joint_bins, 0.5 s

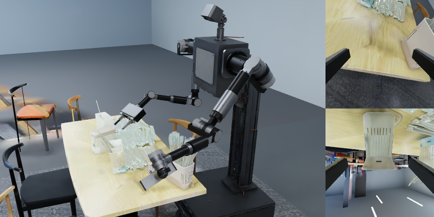R joints 94 -95 -86 -100 23 49 147, 548 -212 120, 81 30 -50, -35 94 -1, 82. L joints -136 -76 67 -44 -41 118 85, 561 465 135, -13 -80 -59, -93 -11 36, 82. Camera 967 1666 927, -33 -88 -34, -94 35 0

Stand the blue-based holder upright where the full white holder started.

128 128 128 128 128 128 128 255 110 70 212 142 119 55 123 255
